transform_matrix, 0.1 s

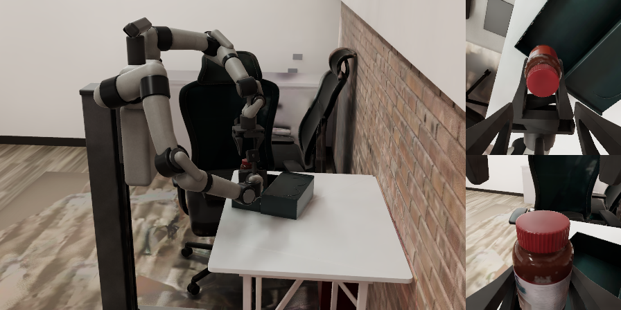R 348 92 136, -34 93 -11, 94 34 0, 43. L 351 87 224, 0 -3 -100, 92 39 -1, 55. Camera 515 -1744 881, -11 93 -34, 99 12 0
right matrix: -0.040 0.940 -0.339 0.348 0.105 0.341 0.934 0.092 0.994 0.002 -0.112 0.136; gripper: 0.043
left matrix: -0.394 0.919 -0.004 0.351 0.919 0.394 -0.026 0.087 -0.022 -0.014 -1.000 0.224; gripper: 0.055

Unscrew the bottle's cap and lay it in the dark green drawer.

right matrix: -0.030 0.945 -0.325 0.352 0.064 0.326 0.943 0.091 0.998 0.008 -0.070 0.141; gripper: 0.000
left matrix: -0.388 0.922 -0.006 0.351 0.922 0.388 -0.001 0.091 0.001 -0.006 -1.000 0.220; gripper: 0.056
